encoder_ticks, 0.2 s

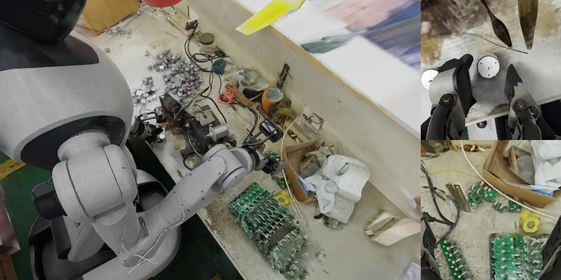R joints -88 -79 93 -125 -78 -3 64, 459 -249 229, 80 10 -59, 14 -99 2, 121. L joints 123 -71 -58 -118 89 25 -35, 190 126 18, 55 -10 -83, -18 -98 0, 32. Camera 97 -507 985, 25 45 -86, 87 -49 -1
1042,1153,3102,622,1166,2012,2776,121,3448,1239,1383,710,3058,2333,1647,32

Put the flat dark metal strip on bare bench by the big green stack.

1042,1153,3102,622,1166,2012,2776,121,3476,1254,1384,672,3068,2344,1639,31
